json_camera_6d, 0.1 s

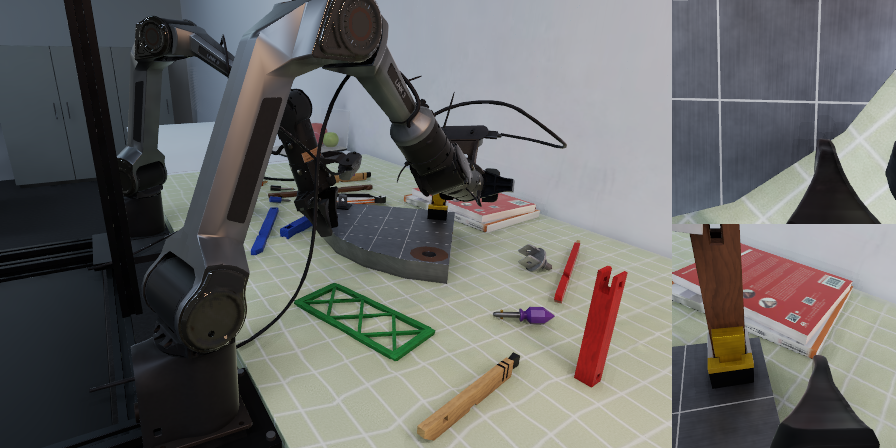R 248 -64 793, 49 5 87, 87 9 -49, 43. L -14 3 814, 31 90 32, -29 41 -86, 30. Camera 337, 0 -94 -34
{"right": {"position": [0.248, -0.064, 0.793], "rotation": [0.099, -0.995, -0.003, 0.868, 0.088, -0.489], "gripper": 0.043}, "left": {"position": [-0.014, 0.003, 0.814], "rotation": [0.905, -0.171, -0.389, -0.294, 0.409, -0.864], "gripper": 0.030}}

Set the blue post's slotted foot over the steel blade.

{"right": {"position": [0.245, -0.086, 0.790], "rotation": [0.069, -0.997, -0.046, 0.873, 0.083, -0.481], "gripper": 0.044}, "left": {"position": [-0.027, -0.001, 0.825], "rotation": [0.851, -0.015, -0.525, -0.453, 0.485, -0.748], "gripper": 0.030}}
